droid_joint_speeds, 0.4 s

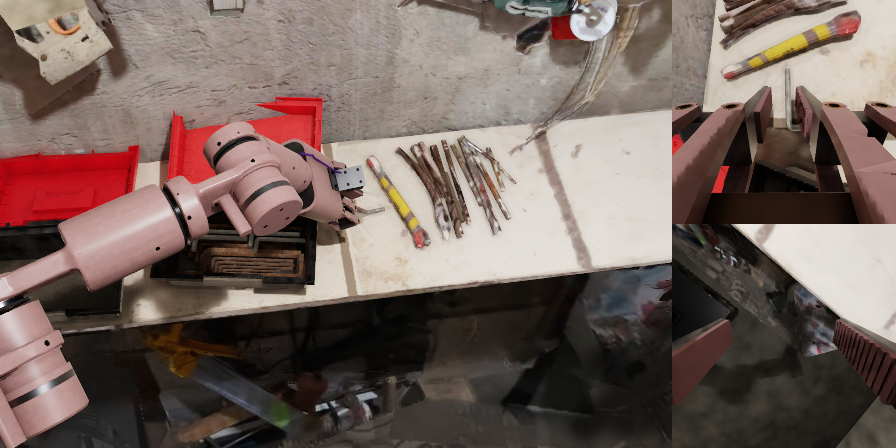R joints -73 53 120 -128 56 137 -17, 378 -447 147, 26 -1 -97, 64 -74 18, 81. L joints -142 -111 136 -43 -24 54 21, 552 -30 47, 32 -41 -85, -95 -19 -27, 22. Camera 12 19 905, 51 -2 -86, -4 -100 0

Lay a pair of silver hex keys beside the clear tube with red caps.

[0.00, 0.00, 0.00, 0.00, 0.00, 0.00, 0.00, 0.00, -0.05, 0.11, -0.04, -0.19, -0.16, 0.18, 0.12, 0.71]
